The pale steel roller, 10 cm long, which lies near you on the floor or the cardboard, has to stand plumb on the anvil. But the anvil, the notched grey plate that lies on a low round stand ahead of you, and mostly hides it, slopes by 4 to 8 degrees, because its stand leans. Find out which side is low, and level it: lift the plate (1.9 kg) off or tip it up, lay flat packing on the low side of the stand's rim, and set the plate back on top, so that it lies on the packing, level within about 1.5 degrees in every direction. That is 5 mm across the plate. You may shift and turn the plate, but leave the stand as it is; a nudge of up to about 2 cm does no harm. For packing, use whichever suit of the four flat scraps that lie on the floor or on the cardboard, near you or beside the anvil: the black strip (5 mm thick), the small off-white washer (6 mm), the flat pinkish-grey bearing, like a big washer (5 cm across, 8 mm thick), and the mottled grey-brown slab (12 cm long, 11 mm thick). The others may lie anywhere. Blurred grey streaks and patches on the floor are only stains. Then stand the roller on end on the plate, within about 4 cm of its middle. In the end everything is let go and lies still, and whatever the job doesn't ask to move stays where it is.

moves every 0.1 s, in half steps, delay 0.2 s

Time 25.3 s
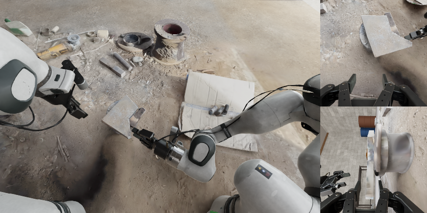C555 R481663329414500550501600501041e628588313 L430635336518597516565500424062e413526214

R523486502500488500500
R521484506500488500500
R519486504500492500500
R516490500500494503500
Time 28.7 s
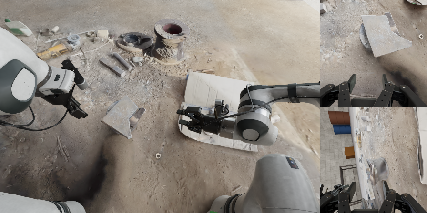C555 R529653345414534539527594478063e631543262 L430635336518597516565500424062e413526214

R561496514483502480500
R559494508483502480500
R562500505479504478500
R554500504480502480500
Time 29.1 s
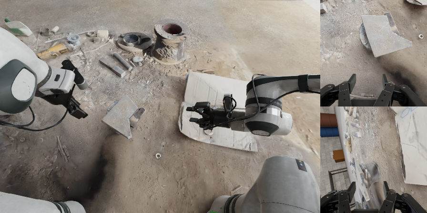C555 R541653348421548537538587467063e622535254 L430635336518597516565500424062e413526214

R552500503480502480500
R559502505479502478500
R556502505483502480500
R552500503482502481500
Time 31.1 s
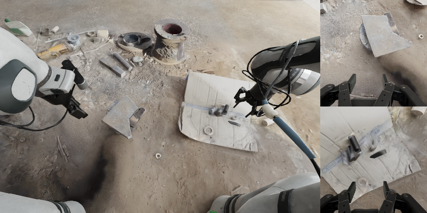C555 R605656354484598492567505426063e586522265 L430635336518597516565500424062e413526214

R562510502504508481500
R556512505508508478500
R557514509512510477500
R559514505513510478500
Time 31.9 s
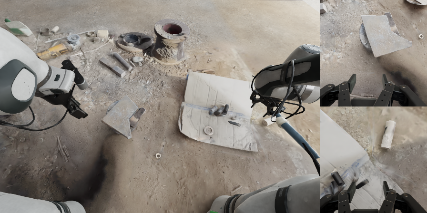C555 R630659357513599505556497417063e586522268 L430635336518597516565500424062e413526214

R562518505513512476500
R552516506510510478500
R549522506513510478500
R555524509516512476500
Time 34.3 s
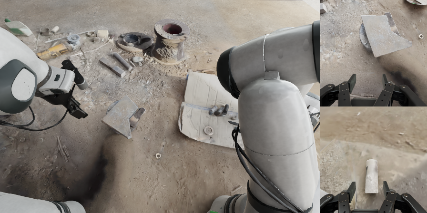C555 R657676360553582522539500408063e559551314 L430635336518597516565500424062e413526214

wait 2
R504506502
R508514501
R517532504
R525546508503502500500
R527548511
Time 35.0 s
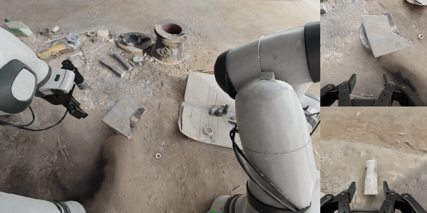C555 R659679360554582522538499408063e559555317 L430635336518597516565500424062e413526214

R525542511e523538527
R519528510e529512512
R519522507
R510516505
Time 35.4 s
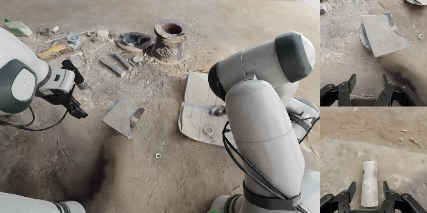C555 R664688362554581522537500407063e560565323 L430635336518597516565500424062e413526214

R505512506
R501506502500500500460
R501500502500498500460e507490496
R500500500500498500460e507490496
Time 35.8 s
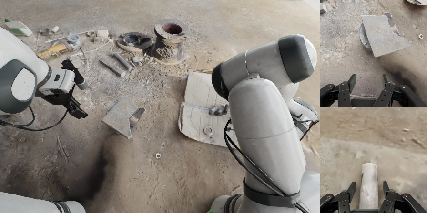C555 R665690363554581522537500407060e563566324 L430635336518597516565500424062e413526214

R499502498500500500460
R499500498500500500460
R500500500500500500463
R500500500500500500463
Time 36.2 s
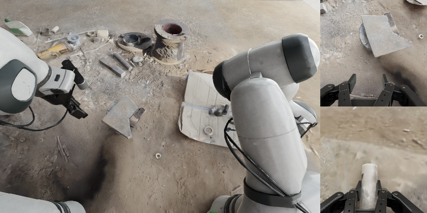C555 R666690363554581522538500408036e563565324 L430635336518597516565500424062e413526214

R500500500500500500463
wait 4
R497482500
R494464500
R479420500498500507490
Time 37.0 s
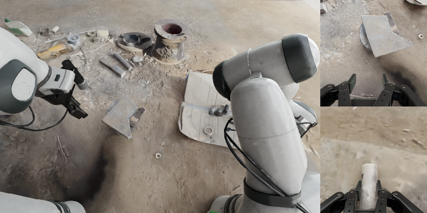C555 R665690363554581522538500408036e565561321 L430635336518597516565500424062e413526214

R473388502498502510490e575320363
R483408499499502508490
R479438494495502512490e589394373
R479478500495500510490
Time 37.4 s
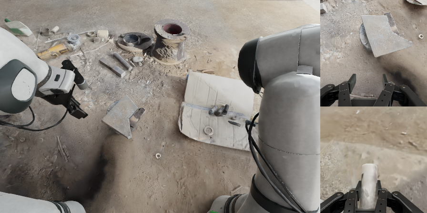C555 R660672363550584521537501407036e573542306 L430635336518597516565500424062e413526214

R461438509496500517490
R477430507499500514490
R478450495496500514490
R493484504
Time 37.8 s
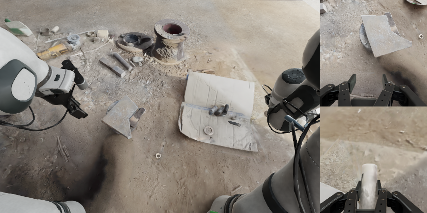C555 R654665362541590517536501407036e583529288 L430635336518597516565500424062e413526214

R501496510
R506492508
R508488506
R506488508
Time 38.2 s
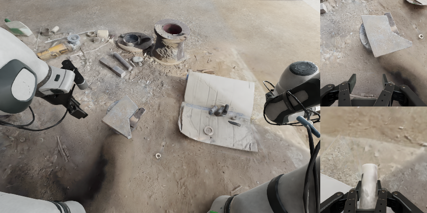C555 R652664361538591516536501407036e586526280 L430635336518597516565500424062e413526214

R504492505
hold
hold
hold
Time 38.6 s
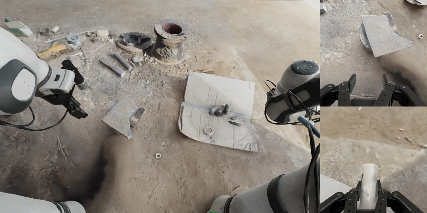C555 R653663362539591517536502407036e586526280 L430635336518597516565500424062e413526214

R484496500500502503490
R469494497498502507490
R442490497496502514490
R428488495496500517490
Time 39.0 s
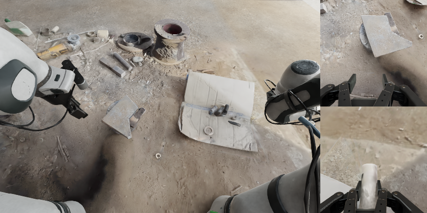C555 R650662362537591516535502406036e586525278 L430635336518597516565500424062e413526214

R425486495496500517490
R427488494493502516490
R428488493493502516490
R425486495494502518490
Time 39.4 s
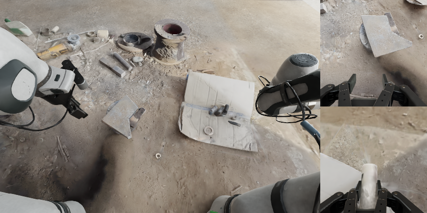C555 R636659361527595513534503406036e585523270 L430635336518597516565500424062e413526214

R448490497498500513490
R451492494496500511490
R442492497496502514490
R418488496494502518490
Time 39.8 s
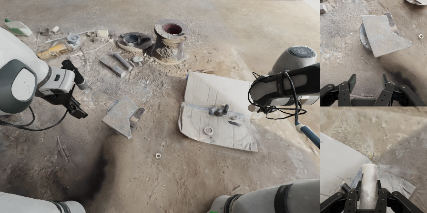C555 R625657360518598510533504406036e585522264 L430635336518597516565500424062e413526214

R441488498496500514490
R452490496496502511490
R442490494496502514490
R420486495494502518490
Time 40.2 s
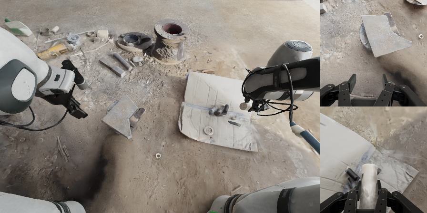C555 R612655360509599507531504405036e585521260 L430635336518597516565500424062e413526214

R441488498498500513490
R452492496496502511490
R444490495496502514490
R418486493494502518490
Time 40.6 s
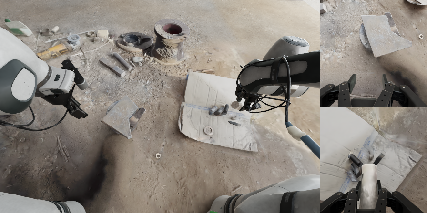C555 R600653359500600505530505405036e586521258 L430635336518597516565500424062e413526214

R441488498495500512490
R449490496496502511490
R442488497496502514490
R420484495494502518490
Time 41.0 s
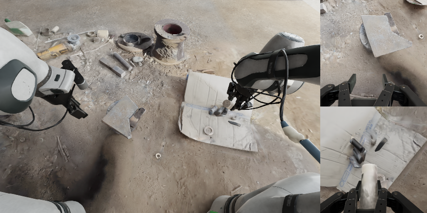C555 R588651358490600502529505404036e586521256 L430635336518597516565500424062e413526214

R441488495495500512490
R449490499496502511490
R441488498496502514490e488498502
R418484493494502518490e488498502
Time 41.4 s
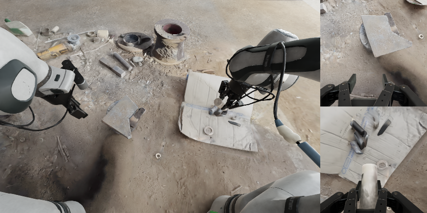C555 R576649357482598500528505404036e586521255 L430635336518597516565500424062e413526214

R442488497496502514490
R451492497495502512490
R441490495494502515490
R417484494494502518490
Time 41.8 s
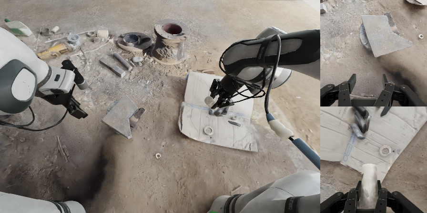C555 R564646356472596497526505404036e585521255 L430635336518597516565500424062e413526214

R442488499498502513490
R449492496495502512490
R439490496494502515490
R417488494494502518490
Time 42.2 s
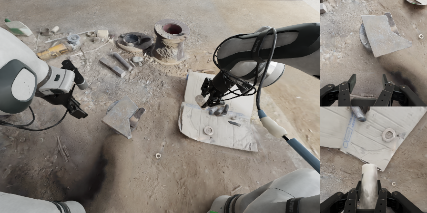C555 R552644355463593495525505403036e584521256 L430635336518597516565500424062e413526214

R442492499496502511490
R448496497495502512490
R441494498495502512490
R415492496494502518490
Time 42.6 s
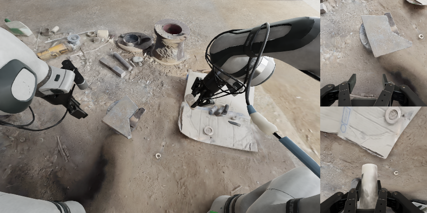C555 R540642355455589493524504403036e583521258 L430635336518597516565500424062e413526214

R441496498496502511490
R446498498496502511490
R441498498496502511490
R415496496494502515490
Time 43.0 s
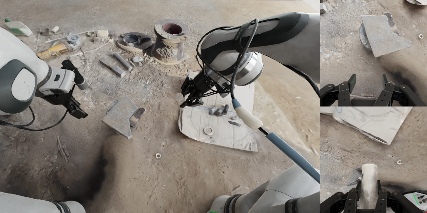C555 R528642354448585491523504403036e580521261 L430635336518597516565500424062e413526214

R439500496496502511490
R448500500496502511490
R441498498496504514490
R417498494494502515490
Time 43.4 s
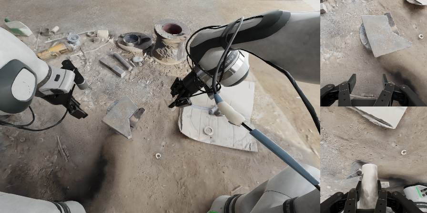C555 R515642353441580490522503402036e576521264 L430635336518597516565500424062e413526214

R439502496496502511490
R448500500496502511490
R442496499496504514490
R418496493494502515490
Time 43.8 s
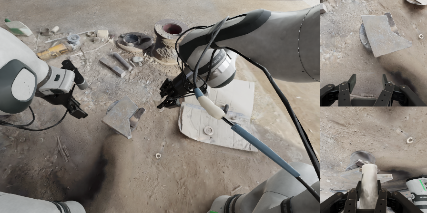C555 R503642352435575489521503402036e572522268 L430635336518597516565500424062e413526214

R436502496495502510490
R445500500496502511490
R442496499496504514490
R421496493494502515490
